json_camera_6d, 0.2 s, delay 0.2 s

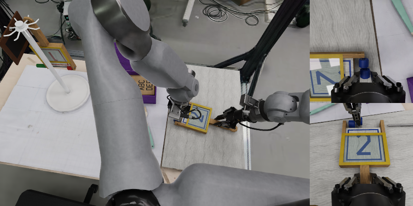R 269 87 917, -50 26 83, 32 -84 45, 22. L 103 49 931, 4 34 94, -95 -28 14, 24. Camera 872, 0 -47 -88
{"right": {"position": [0.269, 0.087, 0.917], "rotation": [-0.809, -0.485, -0.333, 0.316, -0.836, 0.449], "gripper": 0.022}, "left": {"position": [0.103, 0.049, 0.931], "rotation": [-0.312, 0.897, -0.314, -0.949, -0.280, 0.145], "gripper": 0.024}}

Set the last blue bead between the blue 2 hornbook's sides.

{"right": {"position": [0.269, 0.087, 0.917], "rotation": [-0.809, -0.484, -0.334, 0.316, -0.837, 0.448], "gripper": 0.000}, "left": {"position": [0.106, 0.053, 0.939], "rotation": [-0.313, 0.896, -0.314, -0.948, -0.280, 0.149], "gripper": 0.000}}
